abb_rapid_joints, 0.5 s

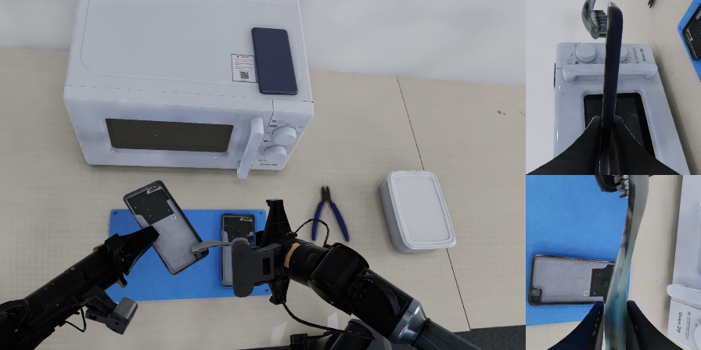R joints 44 55 -33 -9 40 -49, 185 -156 183, 43 29 -86, 89 5 46, 14. L joints -62 86 -11 -13 -61 95, 198 18 197, 62 -76 -18, -9 16 -98, 6. Camera -5 -10 867, 41 -22 -88, -8 -98 21
T_ROB_R: MoveAbsJ [44.1,55.0,-32.6,-8.6,40.1,-49.0], vmax, fine, tool0;
T_ROB_R: g_MoveTo 13.9;
T_ROB_L: MoveAbsJ [-62.5,86.3,-11.3,-13.0,-60.7,95.2], vmax, fine, tool0;
T_ROB_L: g_MoveTo 5.8;

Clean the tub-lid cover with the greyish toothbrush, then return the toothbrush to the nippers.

T_ROB_R: MoveAbsJ [57.1,58.6,-36.5,-13.1,40.7,-42.4], vmax, fine, tool0;
T_ROB_R: g_MoveTo 0.0;
T_ROB_L: g_MoveTo 0.0;
